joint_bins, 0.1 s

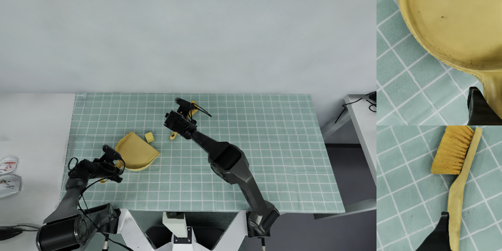R joints 46 129 -107 -30 61 83, 417 4 92, 45 -12 -89, -40 -92 -7, 70. L joints 15 65 -21 -30 39 73, 189 282 71, 30 -22 -93, -58 -82 1, 25. Camera -90 -37 1031, 46 2 -89, 2 -100 -1

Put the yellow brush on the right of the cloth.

130 132 127 127 128 132 178 128 127 128 128 129 128 32
